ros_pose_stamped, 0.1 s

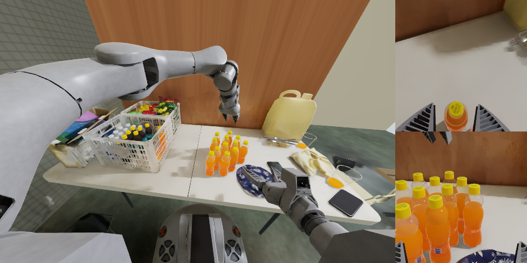R 213 -252 184, 93 2 -37, 1 -100 -1, 119. L 508 -192 278, 49 -32 -81, -54 -84 0, 45. Base. Camera -117 23 600, 84 -1 -54, -1 -100 1
right_pose: {position: {x: 0.2125, y: -0.2520, z: 0.1841}, orientation: {x: -0.827, y: -0.003, z: -0.562, w: 0.008}}
right_gripper: {position: 0.1190}
left_pose: {position: {x: 0.5076, y: -0.1922, z: 0.2785}, orientation: {x: 0.912, y: -0.270, z: 0.296, w: 0.087}}
left_gripper: {position: 0.0448}
base: {forward: 0.0000, left: 0.0000, turn_left: 0.000}

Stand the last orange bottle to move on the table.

finished: true
